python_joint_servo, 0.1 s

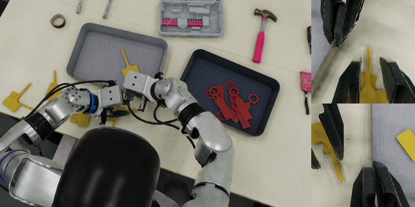R joints -68 -12 74 41 28 18 39, 303 86 36, 5 64 -77, 99 5 10, 3. L joints -15 46 -28 -3 -17 20 -44, 251 96 34, 31 -70 -65, -91 -41 1, 23. Camera 15 -63 925, 29 9 -95, 30 -95 0
right.servo_j([-1.190, -0.216, 1.290, 0.723, 0.489, 0.312, 0.688])
right.gripper.move(0.003)
left.servo_j([-0.262, 0.802, -0.491, -0.053, -0.304, 0.347, -0.763])
left.gripper.move(0.023)

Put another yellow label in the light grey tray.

right.gripper.move(0.000)
left.servo_j([-0.264, 0.801, -0.490, -0.041, -0.302, 0.335, -0.769])
